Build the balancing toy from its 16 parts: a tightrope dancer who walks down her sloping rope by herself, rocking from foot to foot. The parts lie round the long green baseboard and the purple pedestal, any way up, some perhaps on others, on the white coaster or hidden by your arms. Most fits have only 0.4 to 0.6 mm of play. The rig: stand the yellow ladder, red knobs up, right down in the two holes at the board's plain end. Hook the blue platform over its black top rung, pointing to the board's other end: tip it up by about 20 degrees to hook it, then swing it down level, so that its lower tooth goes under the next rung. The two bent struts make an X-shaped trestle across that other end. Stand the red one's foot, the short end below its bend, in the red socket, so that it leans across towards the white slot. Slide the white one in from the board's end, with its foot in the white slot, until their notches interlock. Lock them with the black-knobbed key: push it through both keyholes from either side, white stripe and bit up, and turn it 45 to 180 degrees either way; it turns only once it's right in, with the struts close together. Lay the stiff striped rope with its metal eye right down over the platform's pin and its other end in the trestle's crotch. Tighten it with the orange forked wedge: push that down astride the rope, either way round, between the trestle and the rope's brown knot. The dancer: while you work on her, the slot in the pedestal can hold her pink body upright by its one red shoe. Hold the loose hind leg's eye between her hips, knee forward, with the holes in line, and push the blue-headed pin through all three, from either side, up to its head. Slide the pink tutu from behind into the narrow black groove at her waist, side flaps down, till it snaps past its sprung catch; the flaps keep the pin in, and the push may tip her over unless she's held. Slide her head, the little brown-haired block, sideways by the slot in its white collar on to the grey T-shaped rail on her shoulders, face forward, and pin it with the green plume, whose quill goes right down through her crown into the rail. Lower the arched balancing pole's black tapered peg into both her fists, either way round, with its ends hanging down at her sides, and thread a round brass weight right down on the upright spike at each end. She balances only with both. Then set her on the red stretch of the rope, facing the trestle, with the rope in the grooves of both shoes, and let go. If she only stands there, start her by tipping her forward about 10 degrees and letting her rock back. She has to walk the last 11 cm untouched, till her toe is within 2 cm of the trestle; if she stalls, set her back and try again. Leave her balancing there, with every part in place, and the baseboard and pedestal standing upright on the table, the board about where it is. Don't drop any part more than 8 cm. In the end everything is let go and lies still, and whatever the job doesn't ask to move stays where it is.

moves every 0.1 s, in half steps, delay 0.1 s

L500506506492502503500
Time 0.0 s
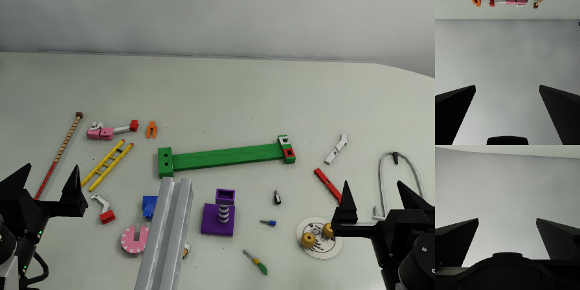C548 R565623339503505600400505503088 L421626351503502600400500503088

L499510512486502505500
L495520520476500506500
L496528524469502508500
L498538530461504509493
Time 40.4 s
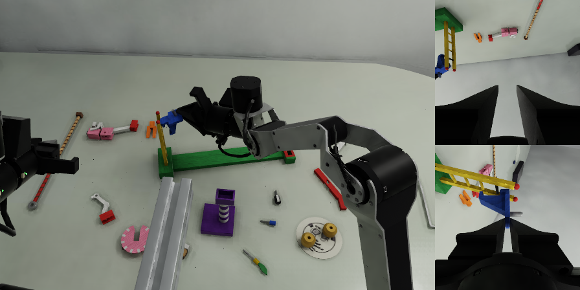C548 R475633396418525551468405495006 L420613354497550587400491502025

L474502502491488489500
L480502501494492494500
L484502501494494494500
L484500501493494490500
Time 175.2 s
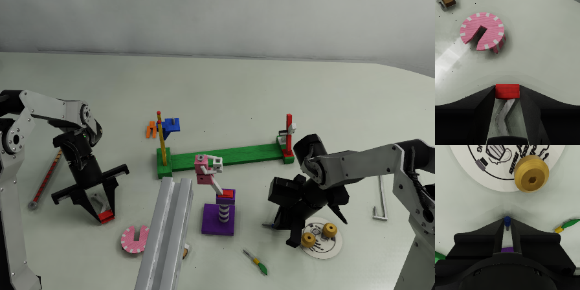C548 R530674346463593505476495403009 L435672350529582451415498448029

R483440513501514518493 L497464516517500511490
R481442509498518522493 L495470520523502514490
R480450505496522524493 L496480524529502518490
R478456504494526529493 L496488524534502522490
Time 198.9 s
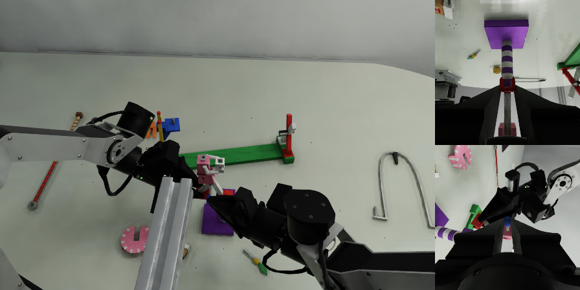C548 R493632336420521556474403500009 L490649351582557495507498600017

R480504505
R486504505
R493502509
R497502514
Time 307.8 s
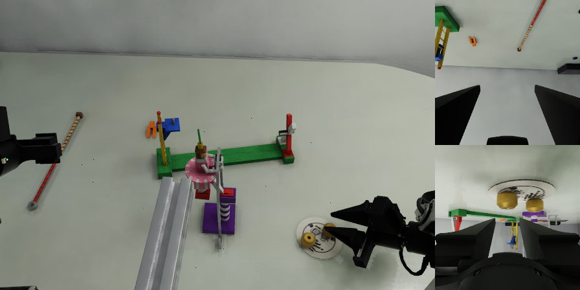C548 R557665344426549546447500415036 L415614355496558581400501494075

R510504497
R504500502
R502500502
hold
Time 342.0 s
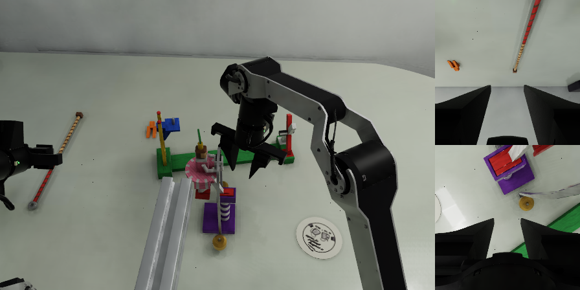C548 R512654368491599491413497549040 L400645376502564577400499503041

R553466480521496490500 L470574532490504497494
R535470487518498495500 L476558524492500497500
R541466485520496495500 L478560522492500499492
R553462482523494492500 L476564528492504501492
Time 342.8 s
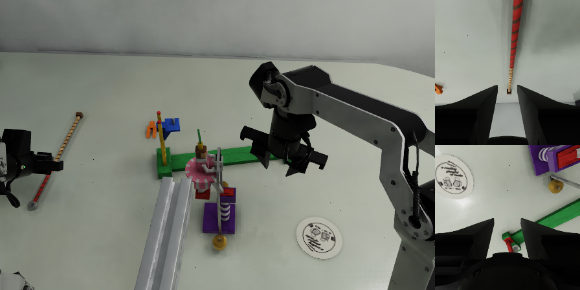C548 R531642361503598519409495541040 L392665386506569572400500508024

R559458478525496492500 L491530509
R561456478527496492500 L496514502
R559458478525496492500 L496504502
R559458478527496492500
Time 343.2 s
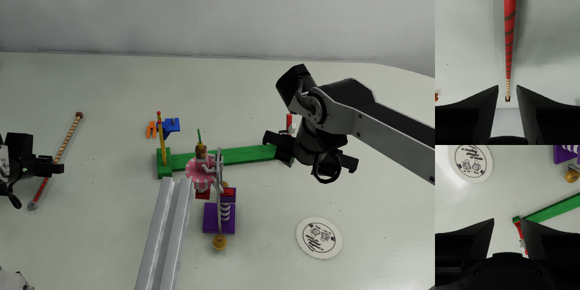C548 R542635356508594534407495536040 L391669387506571571400500508024

R561458478529496492500
R559460478525498492500
R561458478525498492500
R563458479529496492500
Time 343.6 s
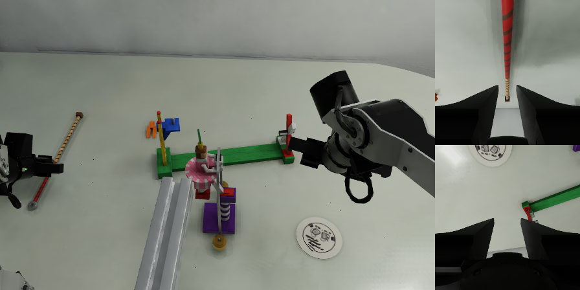C548 R553628352511586549405495530040 L391669387506571571400500508024

R561460480527498492500
R562460475527500492500
R564458475527498492500
R561462478526500494500
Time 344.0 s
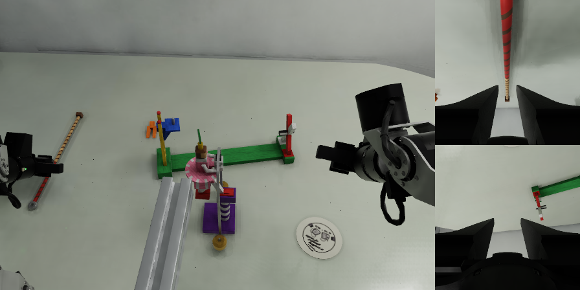C548 R564621348514576564403497524040 L391669387506570571400500508024

R553464480524502496500
R545470483520502495500
R539476485518502495500
R531480488514500495500
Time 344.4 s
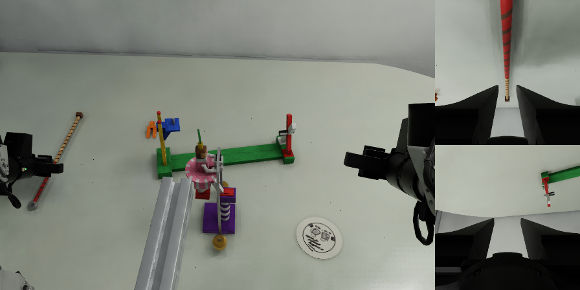C548 R572616345516567573403498523040 L391669387506570571400500508024

R523486490510502497500
R520488493508502497500
R516490495508500497500
R516490495508500497500
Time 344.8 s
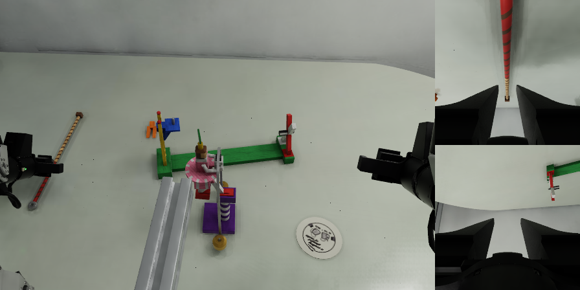C548 R575614344517563576403499522040 L391669387506570571400500508024

R516490495508500495500
R516490495508500495500
R514490495506500498500
R510494497
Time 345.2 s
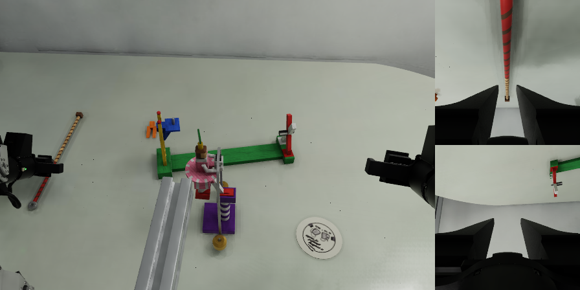C548 R577612342517559579402500521040 L391669387506570571400500508024

R506496500
hold
hold
hold
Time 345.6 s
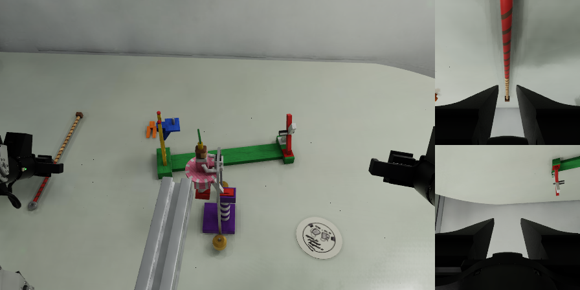C548 R578612342518559579402500522040 L391669387506570571400500508024

L500510498
L500520498
L502520496
L504522494
L502520496
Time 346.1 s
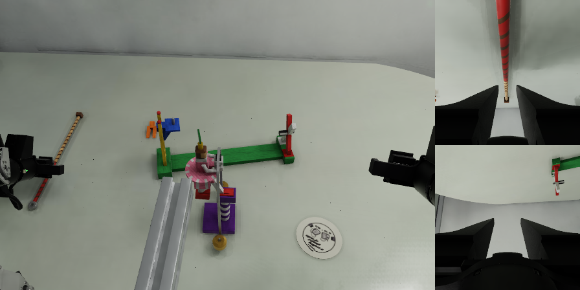C548 R578611342518559579402500522040 L390671388506570571400500508024

L502522496
L504522494
L504522494
L504520494
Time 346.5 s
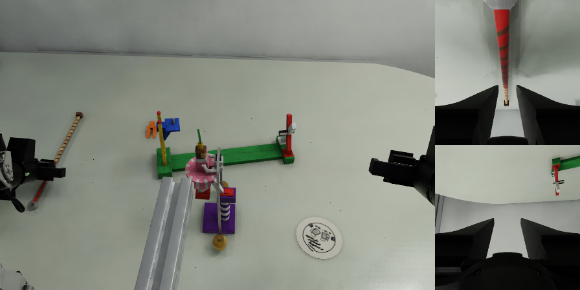C548 R578611342518558579402500522040 L390674388506570572400499508024

L504516494
L504510494496500498475
L502506496498500500475
L502504498498500500489
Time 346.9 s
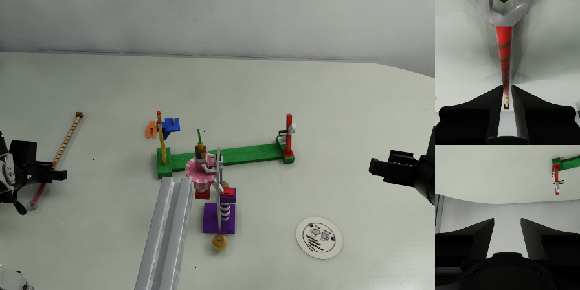C548 R578611342518558579402500522040 L391675387506570571400500508007

L502504496498500500493
L502504496498500500493
L502502498498500500493
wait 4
L502490500
L502476500
L512462505500504500493
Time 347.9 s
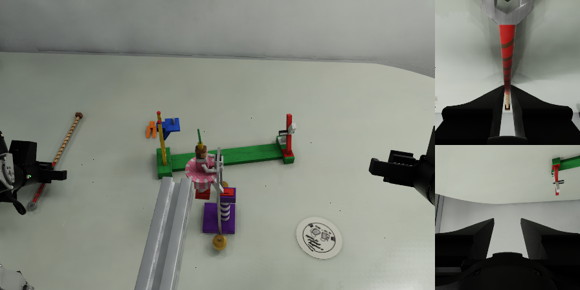C548 R578611342518558579402500522040 L391675386507572569400501509008

L521450513502508502493
L540438525504516504493
L557430534506524506493
L569434537506526506493
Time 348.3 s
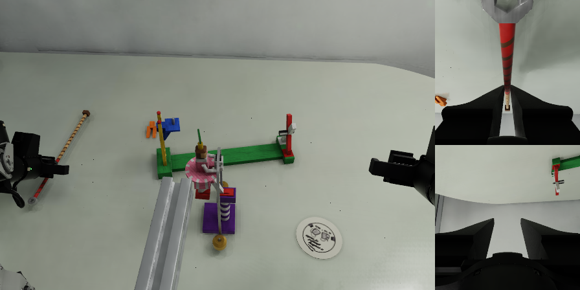C548 R578611342518558579402500522040 L398668387512574566401501517008

L573444537504526504493
L577450535504526504492
L550464526506518502493
L552466524504518502493
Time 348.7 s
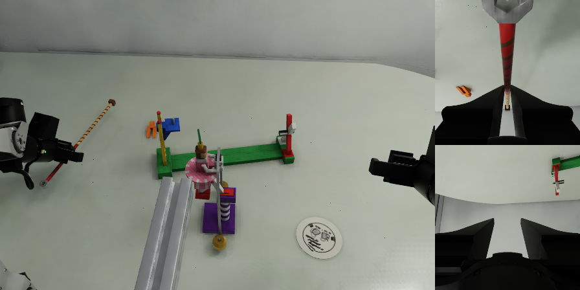C548 R578611342518558579402500522040 L410661392521574564405500531008

L562468524502522502493
L574460531502526504492
L556470524504520502492
L556470524504520502492
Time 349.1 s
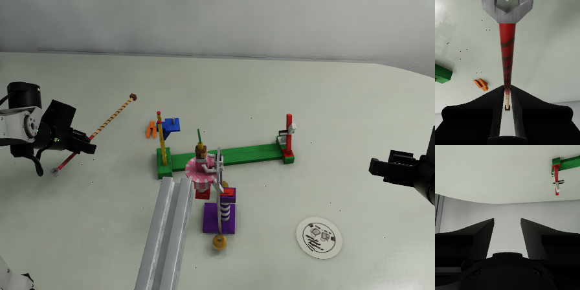C548 R578611342518558579402500522040 L420655396527575560410498543008

L564470523500522502493
L574464531500526502492
L556470526502518500493
L558472524502518500492
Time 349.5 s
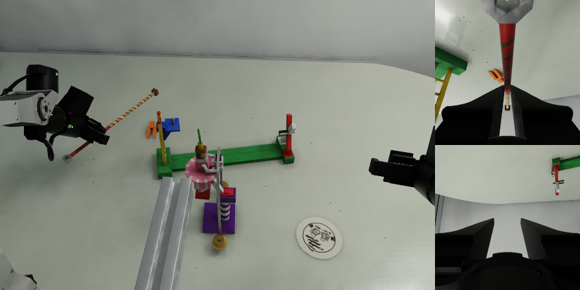C548 R578611342518558579402500522040 L430650399534576555416498554008

L566472523500522500493
L578466528502526500492
L558474522502520500493
L558476520502520500493
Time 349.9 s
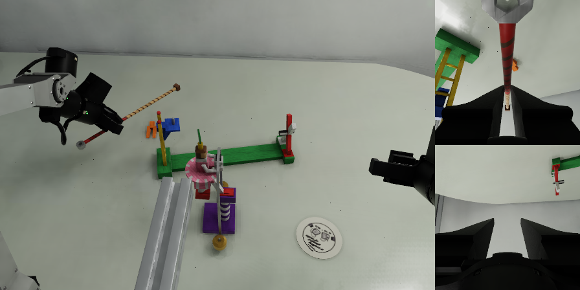C548 R578611342518558579402500522040 L440646402540577549424498565008

L566474523500522500493
L578466528500524500493
L558476522502518500493
L558478520502518500493
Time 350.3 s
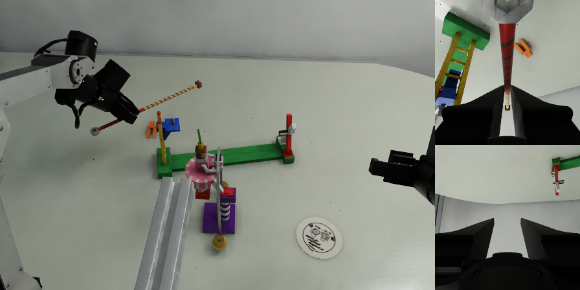C548 R578611342518558579402500522040 L451641406545578543433498574008

L564476519498522500493
L572470525500524500493
L578472522502524500493
L583476514500526500493
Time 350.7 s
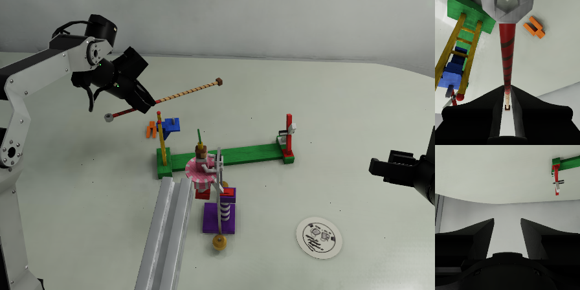C548 R578611342518558579402500522040 L461636408549580535444499583008

L571484509500522500493
L572486499502522500493
L575490488500524500493
L573488487500524498493
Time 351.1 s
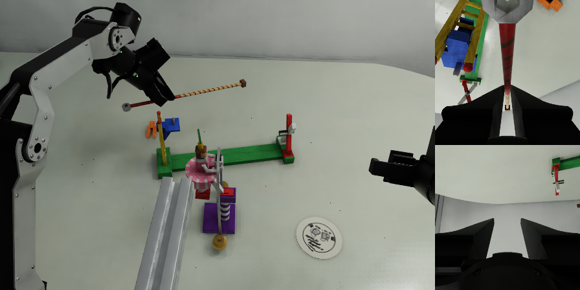C548 R578611342518558579402500522040 L474634407552581526457499590008

L575492481500522498493
L576494472500522500493
L578496468500524500493
L557494480502518498493
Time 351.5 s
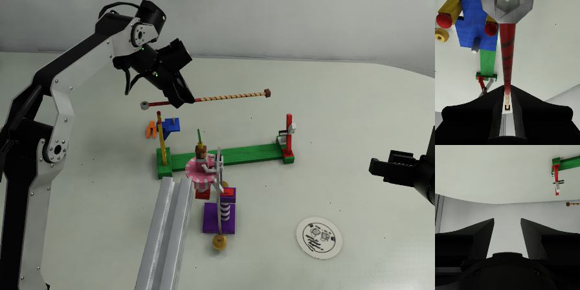C548 R578611342518558579402500522040 L486632403555582517470500595008

L549500482502514498493
L543504481500514500493
L543504479500514500493
L541502483502512498493
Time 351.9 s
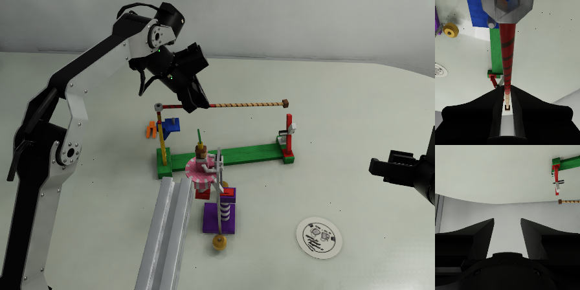C548 R578611342518558579402500522040 L493633399556582512478500598008

L533504488502510498493
L525506492502508498493
L522506494502506498492
L520506495
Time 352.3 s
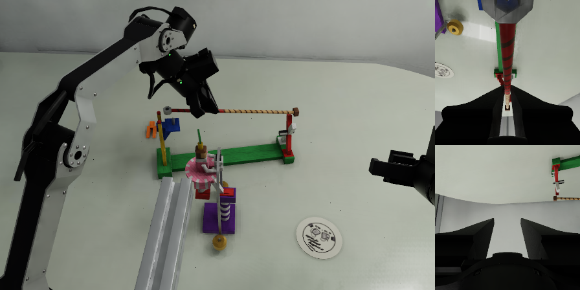C548 R578611342518558579402500522040 L497634397556582509483501598008

L516504497502504498493
L512506499
L508510501
L506508502
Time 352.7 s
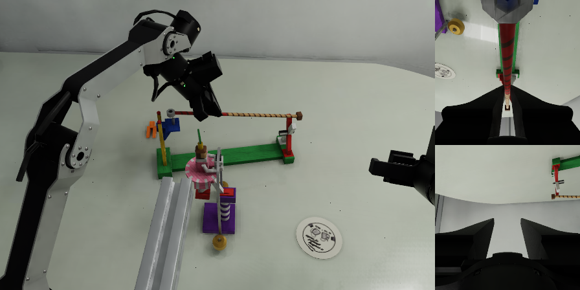C548 R578611342518558579402500522040 L498636396556582509484500599008

L504502500
L506496502
L506496504
L506496504
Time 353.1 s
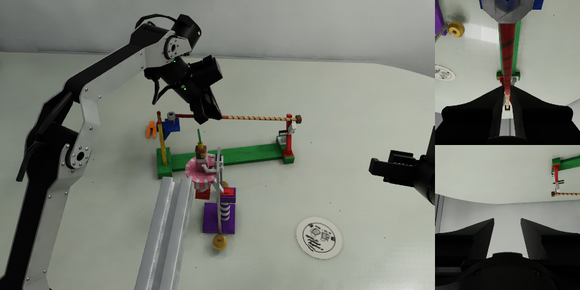C548 R578611342518558579402500522040 L498638396556583508484501599008

L506494504
L504496502
L502498502
L502498502
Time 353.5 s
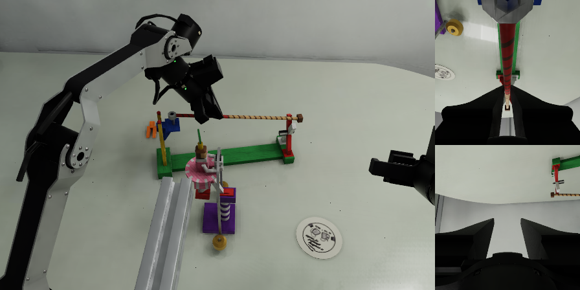C548 R578611342518558579402500522040 L499637396556582509484500599008

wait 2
L500504500
L500508500498498502492
L498510500
L498508500
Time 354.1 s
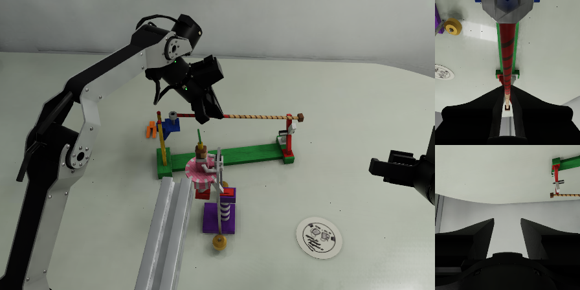C548 R578611342518558579402500522040 L499637396557582509485500599008

L498506500
L500506498
L498508498
L496508498
L494506500
